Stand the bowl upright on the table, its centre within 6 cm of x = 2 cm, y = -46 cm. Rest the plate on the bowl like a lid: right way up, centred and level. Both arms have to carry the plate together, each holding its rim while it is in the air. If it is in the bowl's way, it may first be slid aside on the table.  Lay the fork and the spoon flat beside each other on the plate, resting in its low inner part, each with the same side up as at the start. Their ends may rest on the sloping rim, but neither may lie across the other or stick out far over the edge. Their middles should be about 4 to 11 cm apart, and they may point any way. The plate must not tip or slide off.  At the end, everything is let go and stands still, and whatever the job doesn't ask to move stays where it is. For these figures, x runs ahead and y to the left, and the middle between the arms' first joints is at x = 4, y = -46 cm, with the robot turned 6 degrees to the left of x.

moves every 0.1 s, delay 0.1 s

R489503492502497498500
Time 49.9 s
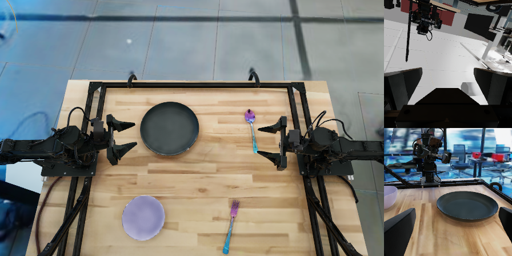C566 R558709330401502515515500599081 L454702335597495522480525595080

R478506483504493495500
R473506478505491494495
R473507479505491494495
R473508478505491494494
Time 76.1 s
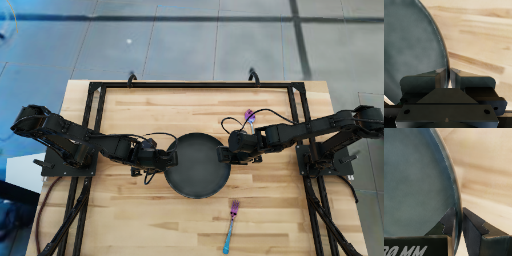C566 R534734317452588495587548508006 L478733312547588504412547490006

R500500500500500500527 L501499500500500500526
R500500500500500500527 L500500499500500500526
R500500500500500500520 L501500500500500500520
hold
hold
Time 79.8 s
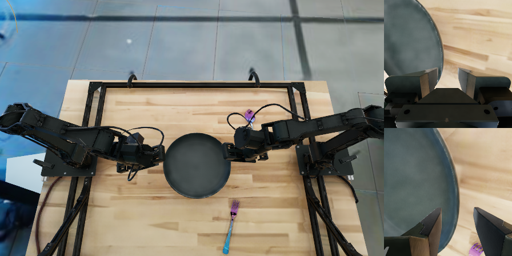C566 R538727318453588494588547507031 L468722312547588504412547491031

R519503530494498490500
R519504529494498490500
R519508529494498490500
R519510529494498490500
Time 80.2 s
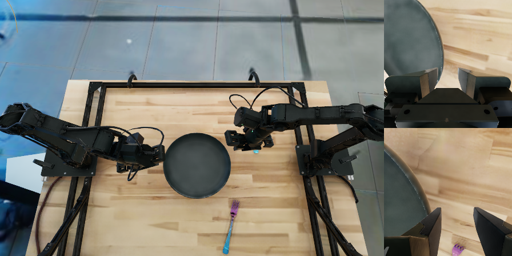C566 R546728329465593486593536505031 L468721312547588504412547491031

R518511529494498490500
R518512528495498490500
R518514527495498490500
R518516527494499490500
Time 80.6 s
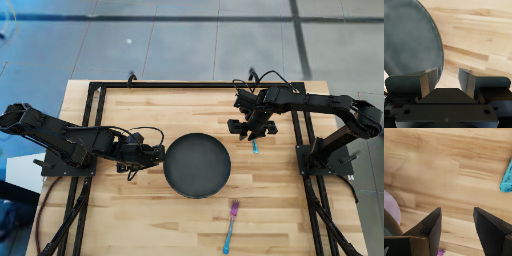C566 R553733341478595477597523505031 L468721312547588504412547491031

R517517527494499491500
R517517526495499491500
R510510516497499495500
R509510514498499495500
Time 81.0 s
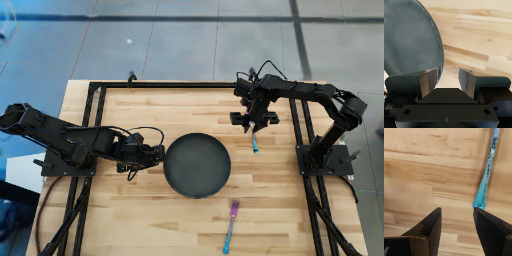C566 R559738350489595469599513505031 L468721312547588504412547491031

R509512515498499495500
R510512516497499494500
R506507509498499497500
R504506507498500498500
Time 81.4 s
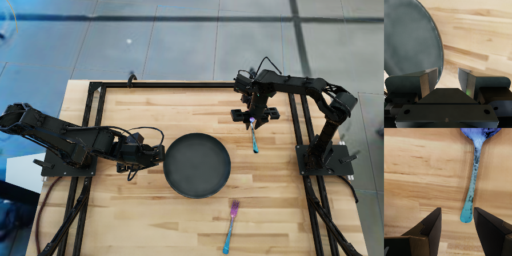C566 R563743356496594466600506506031 L468721312547588504412547491031

R505507508499500498500
R505506508499499497500
R504504507499499498500
R503504505
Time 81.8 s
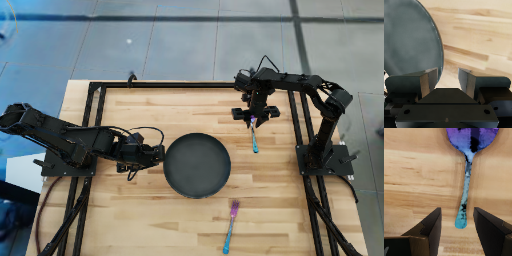C566 R565745358499593464600503506031 L468721312547588504412547491031

R502504504499500498500
R502504503
R502503504
R502503504499500499500
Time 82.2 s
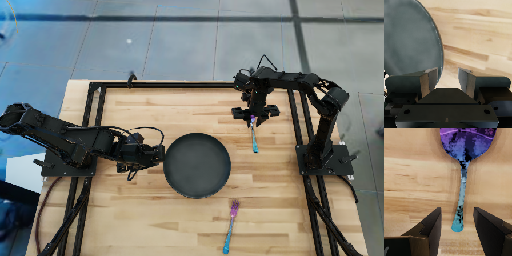C566 R566746360501593462600502506031 L468721312547588504412547491031

R502503504
R501501502
hold
hold
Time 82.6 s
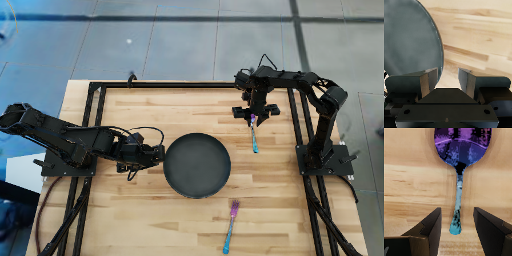C566 R566747361501592461600501506031 L468721312547588504412547491031

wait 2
R501508499
R501515497500501499500
R502519496
R501519496
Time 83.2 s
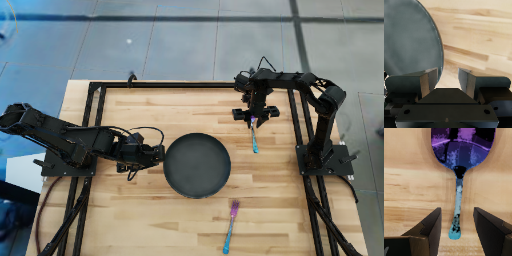C566 R567750360502592461600501506031 L468721312547588504412547491031

R502511497
R501504499500499500469
R500500500500500500469
R500500500500500500481
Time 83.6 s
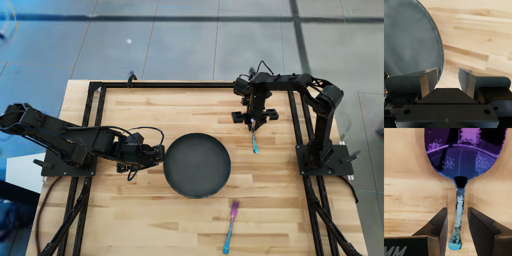C566 R567755359502592461600500506013 L468721312547588504412547491031

R500500500500500500494
R500500500501500500494
R500500500500500500494
R501487500
R501472500
R500479499
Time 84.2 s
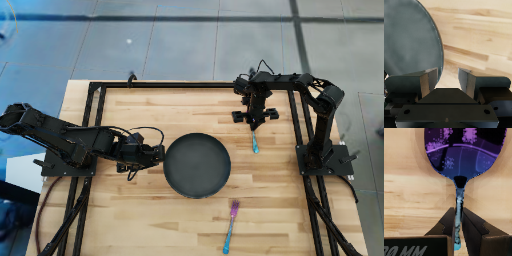C566 R567752359502592461600500506006 L468721312547588504412547491031

R500493499
hold
hold
hold
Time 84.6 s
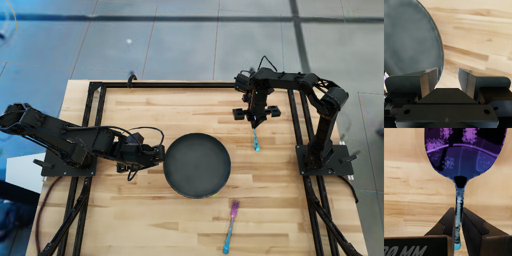C566 R567748359502592462600500506006 L468721312547588504412547491031

hold
R491489495500504500494
R482480489500507501494
R477474486500509501494
R478474486500509501494
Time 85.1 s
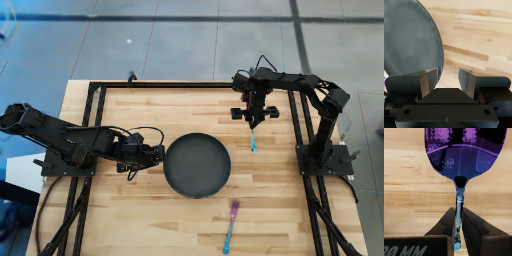C566 R563743357500592462600500500006 L468721312547588504412547491031

R478474486500509501494
R477474486500509501494
R477474486499508500494
R477474486499508501494
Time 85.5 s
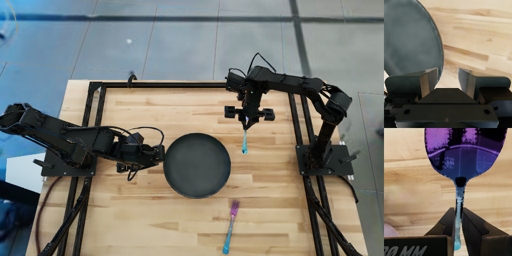C566 R554733351495592462599500488006 L468721312547588504412547491031

R477475486499509501494
R476476485500509501494
R475478484500510500494
R473481483499510500494
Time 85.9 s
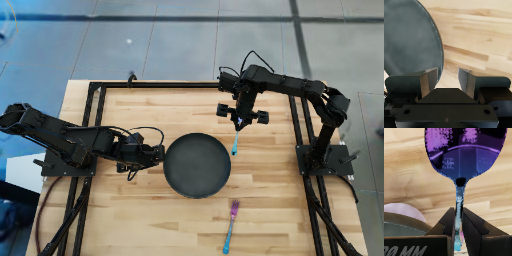C566 R544724346490592463597501476006 L468721312547588504412547491031

R471485483499510501494
R470486483499510501494
R470490482499510500494
R469493481499510501494
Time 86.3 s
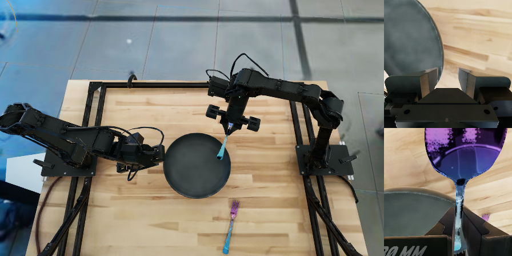C566 R534718340486592464593500464006 L468721312547588504412547491031

R469497482499510501494
R468500483500510501494
R468503483500510501494
R469506482499509501494
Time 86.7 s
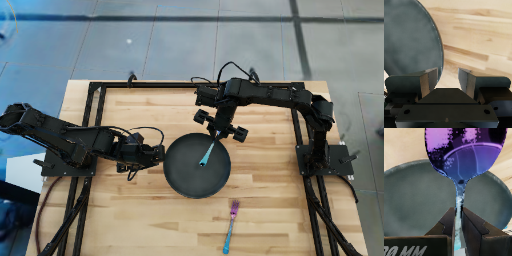C566 R520718332481592467587500450006 L468721312547588504412547491031

R470508482499508500494
R470509483499508500494
R482505490500505500494
R485508493500505500494
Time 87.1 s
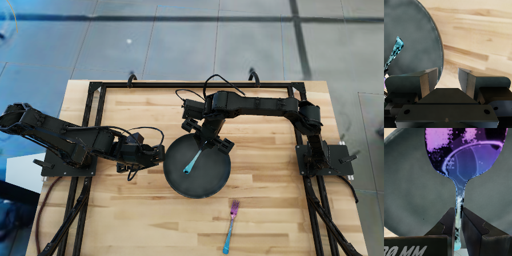C566 R509721325477592469581500441006 L468721312547588504412547491031

R484510492499505501494
R483510490499506501494
R490506495500504500494
R495507498
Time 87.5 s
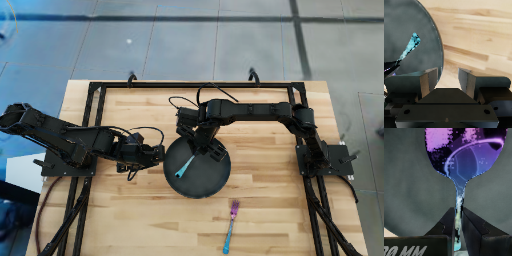C566 R503725322475592470577500436006 L468721312547588504412547491031

R497510499500502500494
R498511499
R498509499500502500494
R499506499
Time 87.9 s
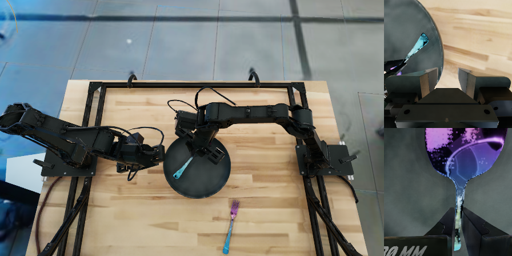C566 R502729322474592471575500434006 L468721312547588504412547491031

R499506500500502500494
R499505500
R499505499
R499504499
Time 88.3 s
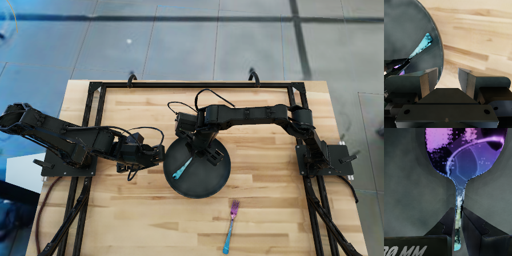C566 R502731322474592472573500432006 L468721312547588504412547491031

R499503499500501500494
R500503500500501500516
R500501500500501500516
R500500500500500500513
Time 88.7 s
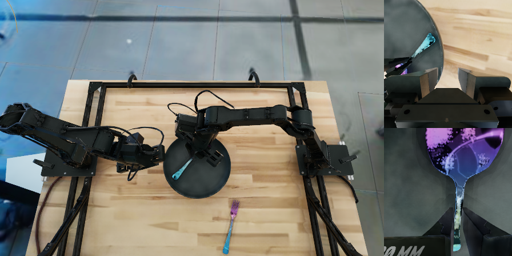C566 R501732321474592472573500432013 L468721312547588504412547491031

hold
hold
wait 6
R503486497500498499500
R505472494501497499500
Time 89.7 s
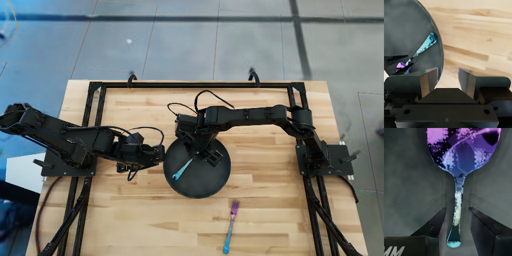C566 R501732321473592472573500431021 L468721312547588504412547491031

R512476483502495499500
R518488473502494499500
R519497468502495499500
R519499469502496499500
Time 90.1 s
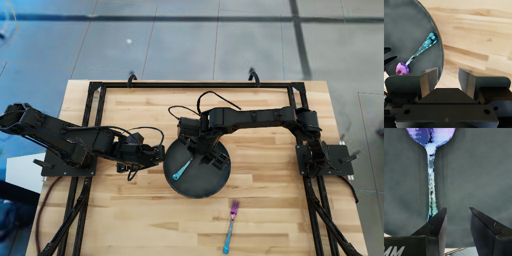C566 R506724314477593472578501437021 L468721312547588504412547491031

R519500470502496499500
R519501469501495499500
R520501469501496499505
R520502468501496498505
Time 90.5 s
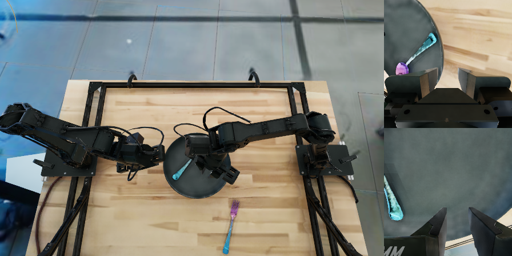C566 R514724301480594473581501442022 L468721312547588504412547491031

R520502469502495498500
R519501470502495499500
R520501469502495499500
R520501469502495499500
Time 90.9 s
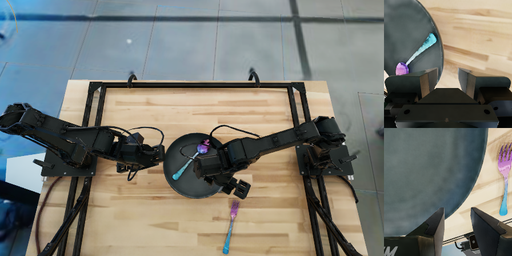C566 R522724289483595475585501448025 L468721312547588504412547491031

R520503469502495499500
R520505470502495498500
R518509470502494498505
R517513471502494499505
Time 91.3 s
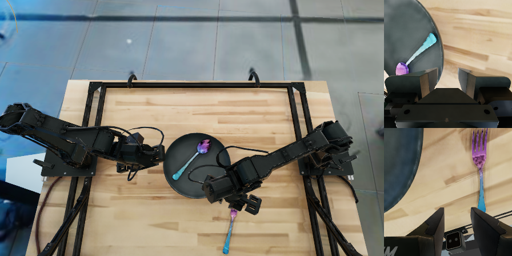C566 R529725277487596476589501454026 L468721312547588504412547491031

R516521475502494499500
R514526478503494498500
R507517488502496499500
R504517493501496499500
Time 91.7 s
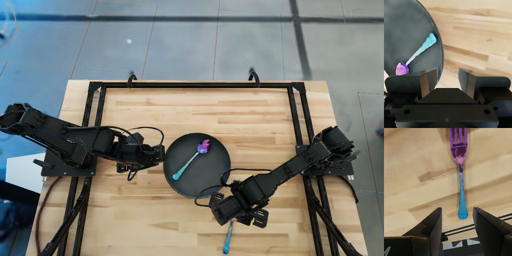C566 R535733267491597478592500461030 L468721312547588504412547491031

R503519495501496499500
R504521494502496499500
R502513496
R501511498
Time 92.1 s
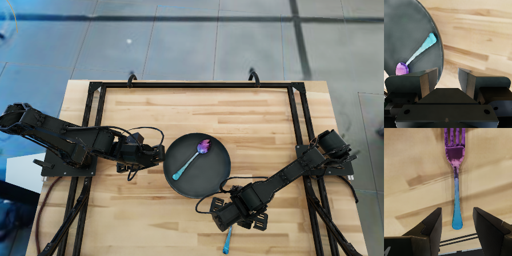C566 R537739265492598479594500466030 L468721312547588504412547491031

R501511500500499500500
R501512500501498499500
R500510499
R500508499
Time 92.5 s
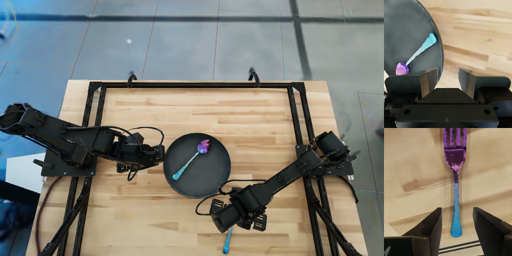C566 R537744265493598480595500467030 L468721312547588504412547491031

R501506499500499500500
R500506500
R500506500501499500500
R501506500
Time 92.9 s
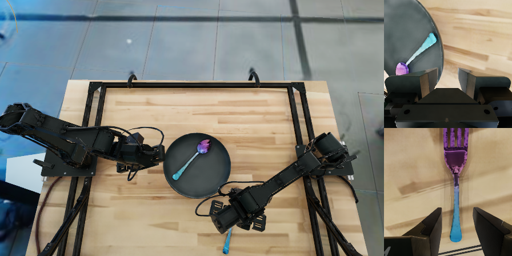C566 R537746265493598480595500468030 L468721312547588504412547491031

R501505500500499499500
R501503500
hold
hold
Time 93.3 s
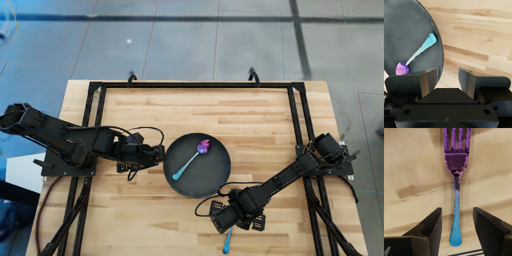C566 R537747265494598481595500469030 L468721312547588504412547491031

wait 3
R500509498501499500500
R500517498501498501500
R501521497
R501520497
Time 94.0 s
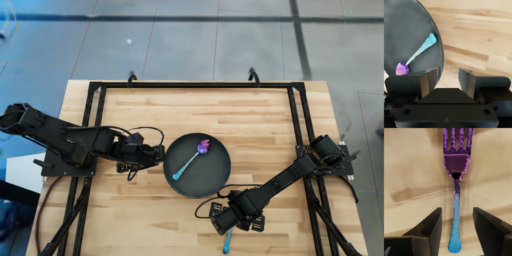C566 R537751264494598481595500470030 L468721312547588504412547491031

R501512498
R501504499500500499470
R500501500500500500470
R500500500500500500482
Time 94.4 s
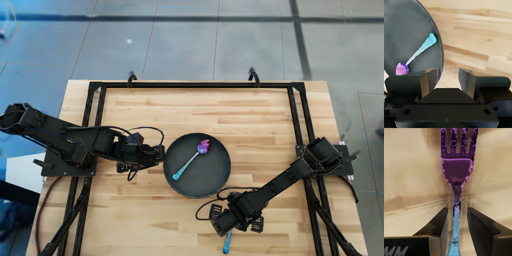C566 R538756264494598481596500471012 L468721312547588504412547491031

R501501501500500500495
R500500499500500500495
R500500500500501500495
R500486500
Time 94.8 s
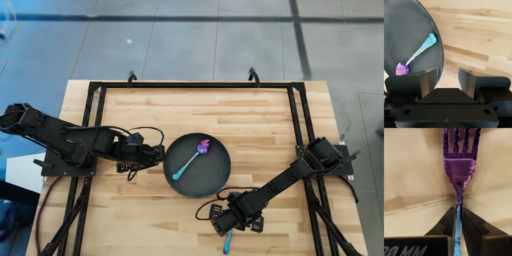C566 R538756264494598481596501471006 L468721312547588504412547491031

R501473501
R500478500
R500492499
hold
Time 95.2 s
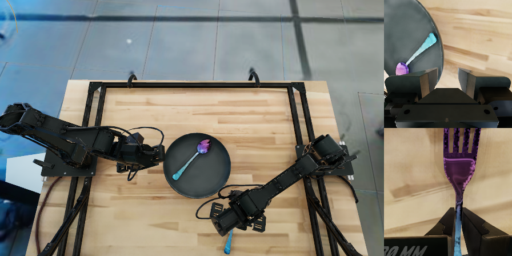C566 R538749264494598481596500471006 L468721312547588504412547491031

hold
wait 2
R500481500500502500495
R500462501500506500495
R497450508500509500495
